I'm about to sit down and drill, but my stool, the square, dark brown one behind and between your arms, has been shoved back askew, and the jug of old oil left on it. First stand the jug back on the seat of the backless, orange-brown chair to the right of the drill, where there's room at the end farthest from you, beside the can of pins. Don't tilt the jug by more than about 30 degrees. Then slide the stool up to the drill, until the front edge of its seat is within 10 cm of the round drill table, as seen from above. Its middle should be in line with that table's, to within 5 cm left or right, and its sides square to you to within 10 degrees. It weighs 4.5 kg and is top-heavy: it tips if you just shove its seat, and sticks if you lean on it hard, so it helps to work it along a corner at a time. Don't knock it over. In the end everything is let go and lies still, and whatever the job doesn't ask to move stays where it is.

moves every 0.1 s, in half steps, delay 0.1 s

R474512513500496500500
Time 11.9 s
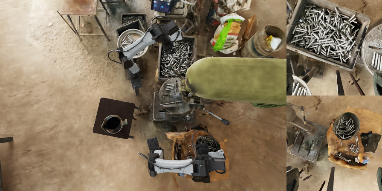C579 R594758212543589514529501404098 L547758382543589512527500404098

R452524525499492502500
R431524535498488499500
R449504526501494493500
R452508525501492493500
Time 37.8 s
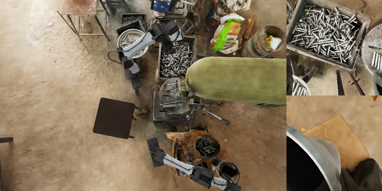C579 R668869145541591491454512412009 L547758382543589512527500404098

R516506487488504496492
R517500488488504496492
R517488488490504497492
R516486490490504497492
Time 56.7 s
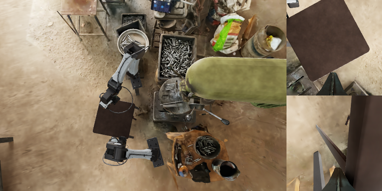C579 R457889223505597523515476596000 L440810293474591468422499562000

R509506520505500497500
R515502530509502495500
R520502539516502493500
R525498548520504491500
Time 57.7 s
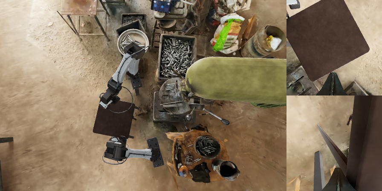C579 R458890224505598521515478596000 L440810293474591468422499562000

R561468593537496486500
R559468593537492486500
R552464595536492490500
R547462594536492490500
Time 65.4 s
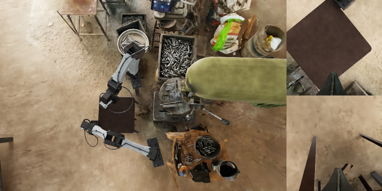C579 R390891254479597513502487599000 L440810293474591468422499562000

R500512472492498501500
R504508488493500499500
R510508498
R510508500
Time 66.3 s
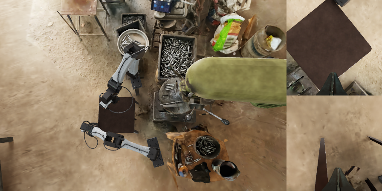C579 R389892249478597508501492600000 L440810293474591468422499562000

hold
hold
hold
hold
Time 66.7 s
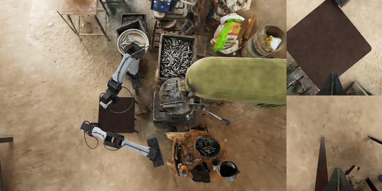C579 R389893249478597508501492600000 L440810293474591468422499562000

hold
R508500499501500496500
R517504498501500493500
R520506501500500490500
R524506502499500489500
R530512501500500487500
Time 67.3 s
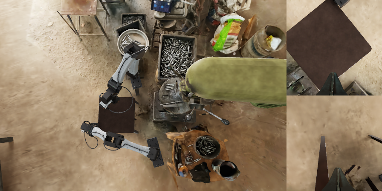C579 R390893248479598507501493600000 L440810293474591468422499562000

R533522501500500487500
R543534501498500483500
R553544501499502479500
R564558503499502476500
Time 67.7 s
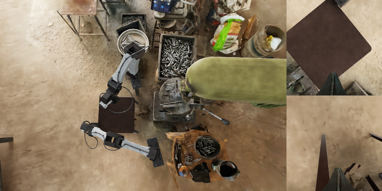C579 R390892248481598507501493600000 L440810293474591468422499562000

R579566504500504472500
R596576505499504466500
R613586503499504463500
R619582498498502458500
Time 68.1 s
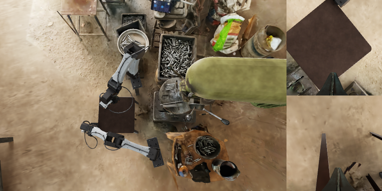C579 R391892248482598506501494600000 L440810293474591468422499562000

R626576491496500453500
R624576492496500453500
R632576486496496451500
R625574488498496455500
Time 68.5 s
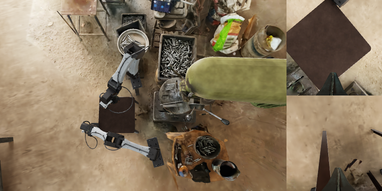C579 R393892247486599505500495600000 L440810293474591468422499562000

R632572483496492451500
R628570485498492452500
R638566478496488448500
R628564485498492452500
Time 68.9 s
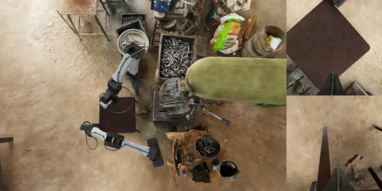C579 R395892246491600503498497600000 L440810293474591468422499562000

R640560476495488445500
R630560482496490451500
R632558480496488448500
R636550478494486447500
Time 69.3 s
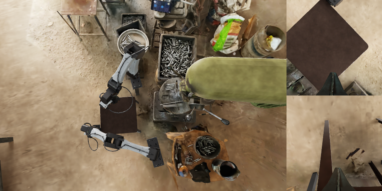C579 R400892242499600501493499600000 L440810293474591468422499562000

R644548474494484444500
R640544479495482445500
R636538481494482447500
R635532485494482447500
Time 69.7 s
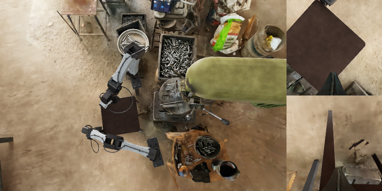C579 R409893236513599497485505599000 L440810293474591468422499562000

R630528489496482448500
R627526492494482449500
R621526497495480452500
R617524499495478452500
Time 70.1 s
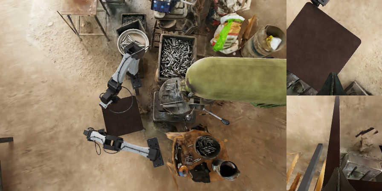C579 R419892231529595494478513597000 L440810293474591468422499562000

R614520499494476454500
R615520500494476454500
R613518503497478462500
R616516503499478469500
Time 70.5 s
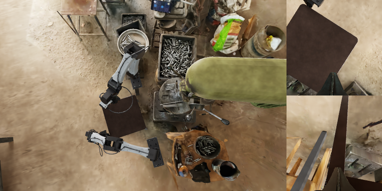C579 R427893227541591492471522593000 L440810293474591468422499562000

R611502505501478473500
R610492506500478474500
R604486511502478478500
R593480516504478483500
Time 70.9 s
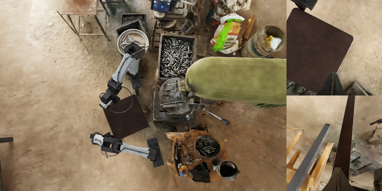C579 R438895222546588491464527589000 L440810293474591468422499562000

R587472516505478484500
R586472518505478484500
R579470523506478487500
R572468525507478488500
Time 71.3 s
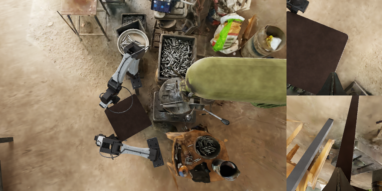C579 R447895219548587492458531585000 L440810293474591468422499562000

R575470525507478488500
R575470525507478488500
R561474529509482489500
R557476531509484489500
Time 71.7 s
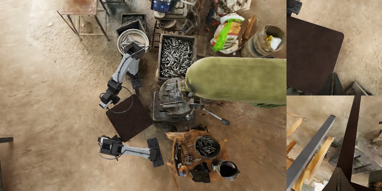C579 R455893217548587493451534581000 L440810293474591468422499562000

R555476531510484490500
R555476531510484490500
R552476531511488486500
R555474531511488486500
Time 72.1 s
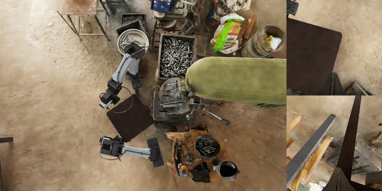C579 R458893217547588494447534578000 L440810293474591468422499562000

R549474532513488487500
R552474531510488488500
R555474531511488486500
R556474529511488486500
